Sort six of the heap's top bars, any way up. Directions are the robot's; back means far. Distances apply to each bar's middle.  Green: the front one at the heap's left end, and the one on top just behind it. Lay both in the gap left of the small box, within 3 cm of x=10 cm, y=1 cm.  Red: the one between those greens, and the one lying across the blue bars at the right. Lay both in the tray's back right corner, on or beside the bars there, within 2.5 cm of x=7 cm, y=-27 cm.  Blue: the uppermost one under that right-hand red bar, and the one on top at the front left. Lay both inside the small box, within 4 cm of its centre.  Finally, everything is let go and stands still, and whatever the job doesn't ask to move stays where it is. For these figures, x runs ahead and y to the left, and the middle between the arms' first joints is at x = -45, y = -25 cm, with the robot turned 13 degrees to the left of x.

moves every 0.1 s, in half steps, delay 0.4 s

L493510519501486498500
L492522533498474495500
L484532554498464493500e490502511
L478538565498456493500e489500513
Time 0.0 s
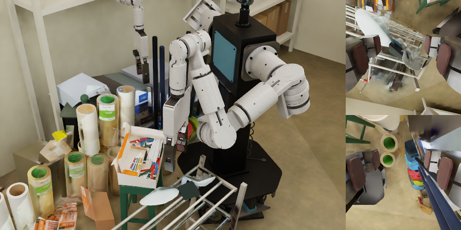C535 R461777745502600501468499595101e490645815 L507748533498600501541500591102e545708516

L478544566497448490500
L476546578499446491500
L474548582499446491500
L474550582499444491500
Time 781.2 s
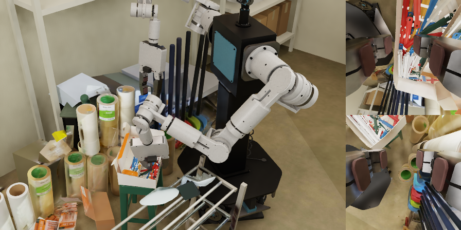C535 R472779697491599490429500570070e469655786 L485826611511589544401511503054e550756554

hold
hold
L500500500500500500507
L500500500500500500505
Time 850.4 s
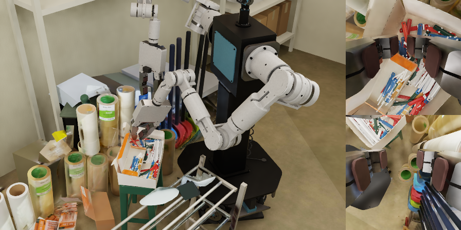C535 R472779697491599490429500570071e469655786 L458814652461589524588529537034e550759577

hold
hold
L500500500500500500510
hold
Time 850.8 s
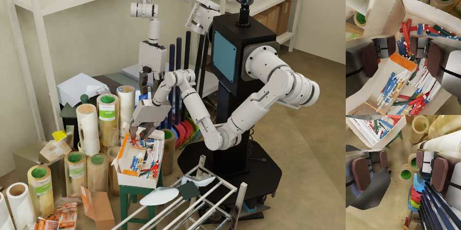C535 R472779697491599490429500570070e469655786 L458814652461589524588529537040e550759577

hold
L500500500500500500510
hold
hold
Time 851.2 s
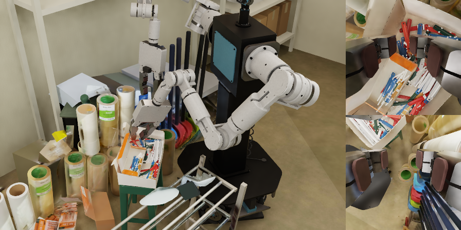C535 R472779697491599490429500570070e469655786 L458814652461589524588529537033e550759577

L501500498500500500510
hold
hold
L500500500500500500510
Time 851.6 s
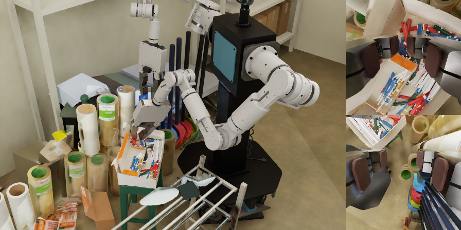C535 R472779697491599490429500570071e469655786 L458814652461589524588529537034e550759577

hold
hold
L500500500500500500510
hold
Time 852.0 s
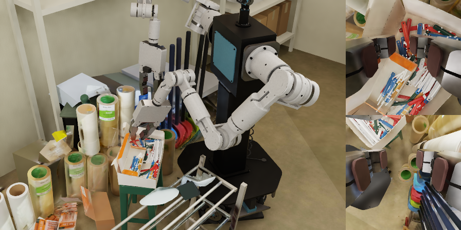C535 R472779697491599490429500570070e469655786 L458814652461589524588529537040e550759577

hold
L500500500500500500510
hold
hold
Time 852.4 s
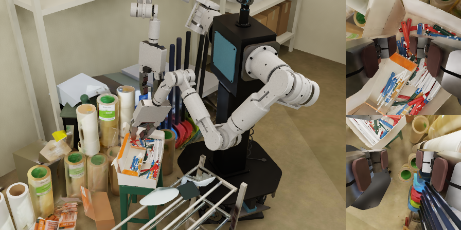C535 R472779697491599490429500570070e469655786 L458814652461589524588529537033e550759577

L500500500500500500510
hold
hold
L500500500500500500510
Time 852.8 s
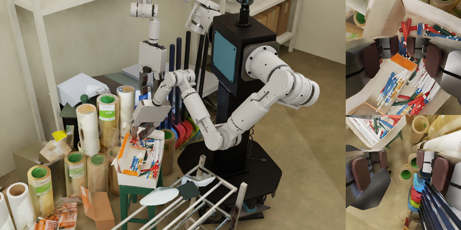C535 R472779697491599490429500570071e469655786 L458814652461589524588529537034e550759577

hold
hold
L500500500500500500510
hold
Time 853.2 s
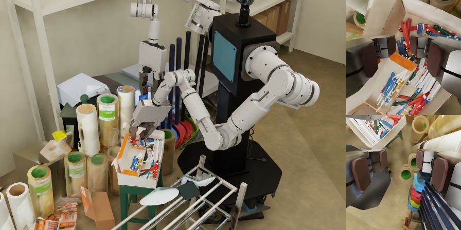C535 R472779697491599490429500570070e469655786 L458814652461589524588529537040e550759577

hold
L500500500500500500510
hold
hold
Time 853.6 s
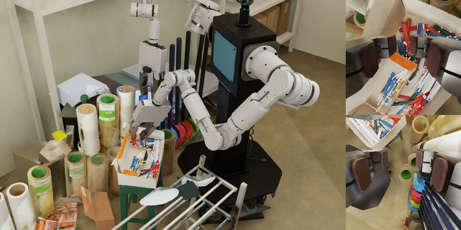C535 R472779697491599490429500570070e469655786 L458814652461589524588529537033e550759577

L500500500500500500510
hold
hold
L500500500500500500510
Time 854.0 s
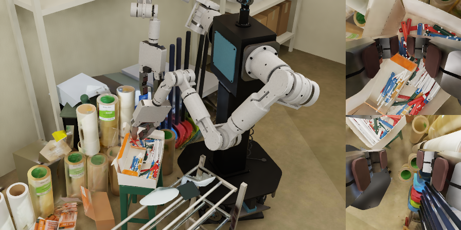C535 R472779697491599490429500570071e469655786 L458814652461589524588529537034e550759577

hold
hold
L500500500500500500510
hold
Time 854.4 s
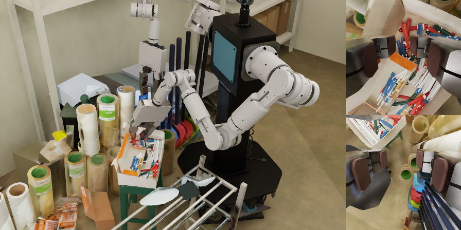C535 R472779697491599490429500570070e469655786 L458814652461589524588529537040e550759577

hold
L500500500500500500510
hold
hold
